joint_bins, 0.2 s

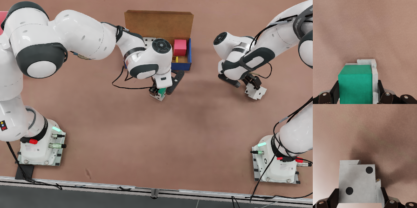R joints 25 16 7 -143 -32 120 -76, 314 -448 48, -19 -63 -75, 65 49 -58, 68. L joints -62 25 -3 -122 3 147 52, 255 12 55, 0 -1 -100, -88 48 0, 59. Camera -302 3 1166, 39 1 -92, 7 -100 2

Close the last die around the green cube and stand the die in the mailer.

128 128 128 128 128 128 128 79 131 128 126 128 130 128 127 53
